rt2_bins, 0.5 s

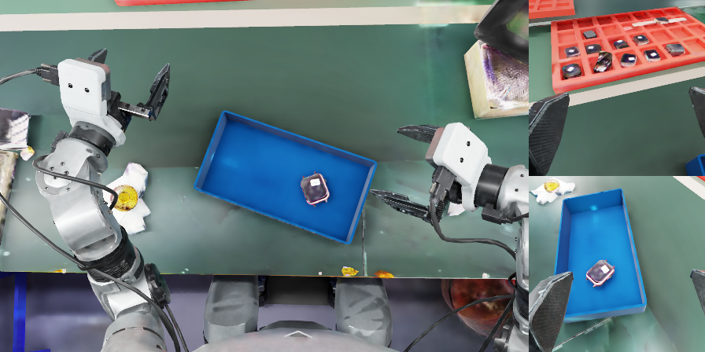R 248 -122 143, 33 80 -51, 89 -44 -12, 82. L 372 209 169, 92 -27 -30, -28 -96 2, 82. Camera 148 7 700, 14 6 -99, 1 -100 -6

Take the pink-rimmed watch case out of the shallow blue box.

0 122 176 107 88 129 207 0 128 128 128 128 128 128 0
